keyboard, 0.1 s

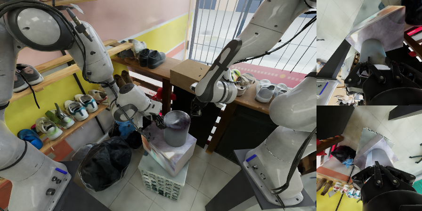R 190 627 569, -28 96 2, 5 3 -100, 0. L 12 642 520, 46 88 13, -31 2 95, 61. Camera 624, -2 69 73, 100 2 0

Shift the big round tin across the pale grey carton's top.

-
